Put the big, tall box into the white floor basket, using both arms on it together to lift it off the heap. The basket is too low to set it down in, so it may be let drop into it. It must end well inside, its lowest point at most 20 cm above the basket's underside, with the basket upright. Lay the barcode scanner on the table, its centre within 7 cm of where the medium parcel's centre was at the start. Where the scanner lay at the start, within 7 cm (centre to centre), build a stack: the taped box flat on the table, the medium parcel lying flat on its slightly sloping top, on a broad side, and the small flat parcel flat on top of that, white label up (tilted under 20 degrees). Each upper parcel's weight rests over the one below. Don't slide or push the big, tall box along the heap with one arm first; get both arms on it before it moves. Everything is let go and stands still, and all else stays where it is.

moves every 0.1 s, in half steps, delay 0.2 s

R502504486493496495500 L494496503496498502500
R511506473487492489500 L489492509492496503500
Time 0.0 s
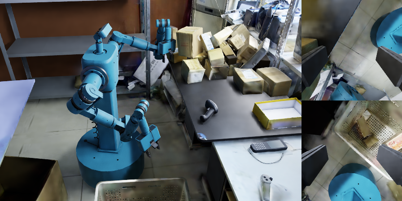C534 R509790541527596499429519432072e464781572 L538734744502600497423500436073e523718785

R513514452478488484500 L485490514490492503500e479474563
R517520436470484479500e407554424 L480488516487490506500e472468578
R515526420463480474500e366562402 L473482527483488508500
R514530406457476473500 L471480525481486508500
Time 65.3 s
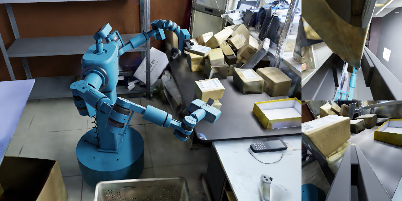C534 R587700542552529580580518442000e473666490 L568670648521512403501401488023e516675787

L495492380504496502490
L495496378504494500490
L497504378506494499490
L497508380506492499490
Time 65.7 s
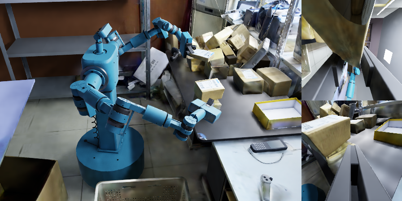C534 R587700542552529580580518442000e473666490 L568667622523513404502401487023e519664763

L497516380506490499490
L499522381508486499490
L498530394508486499490
L498534410508488497490
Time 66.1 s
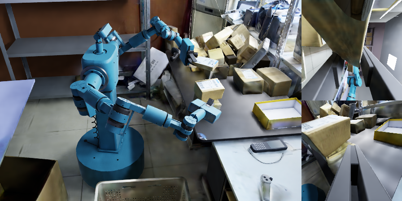C534 R587700542552529580580518442000e473666490 L568670596531517406504401483022e514654737

L501538434506490499490
L501540452504494500490
L505540473
L507536487
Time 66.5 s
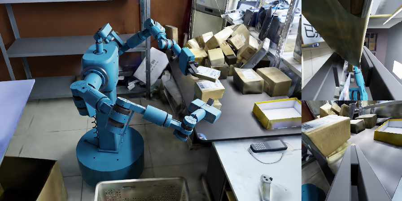C534 R587700542552529580580518442000e473666490 L569677579539521410506402479022e505651714

L503522494
L500506498
hold
hold
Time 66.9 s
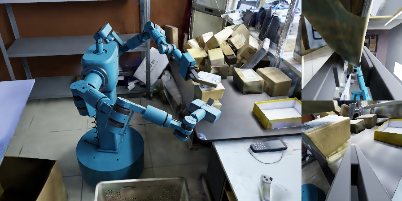C534 R587700542552529580580518442000e473666490 L570683576539522411507402479022e505655710

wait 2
L494508499
L490516499
L492520501
L494518503
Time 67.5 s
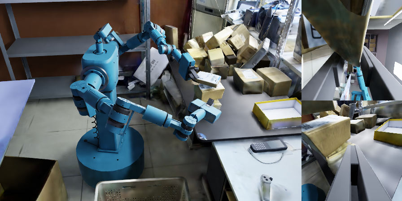C534 R587700542552529580580518442000e473666490 L569683576540521411506402480022e504654709

L496516502
L498516502
L500510502
hold
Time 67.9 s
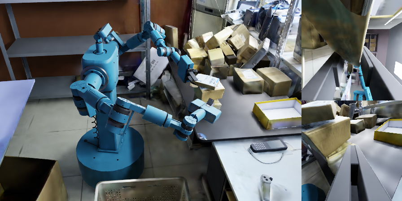C534 R587700542552529580580518442000e473666490 L568687576540521411506402479022e504654709

hold
hold
L500498500500500500505
hold
L500496500500500500514
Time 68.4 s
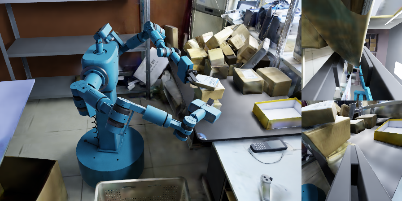C534 R587700542552529580580518442000e473666490 L568688576539521411506402479022e504654709

L500496500500500500511
L500498498500500500520
L502498500500500500515
L494496515500500500507
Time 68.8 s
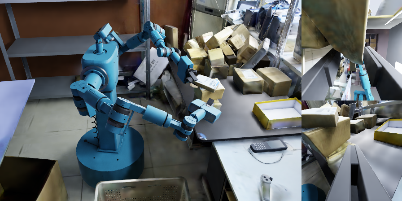C534 R587700542552529580580518442000e473666490 L568688576540521411506402479038e504653709

L487492530
L484486540
L481486544e477448529
L478478555e470440536
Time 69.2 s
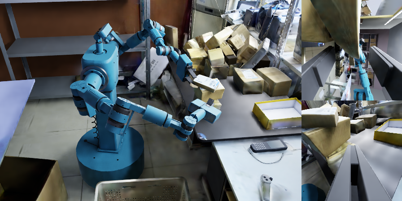C534 R587700542552529580580518442000e473666490 L566687580539521411506402479049e503649713

L475474563
L473468565
L473466567
L480472553
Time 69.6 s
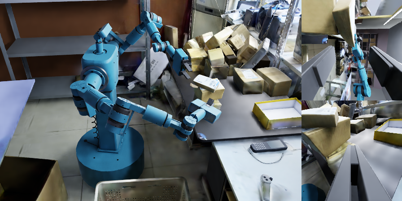C534 R587700542552529580580518442000e473666490 L560682593539521411506402479049e498638722

L486478536
L494490517e485484508
L500496504e489492495
hold
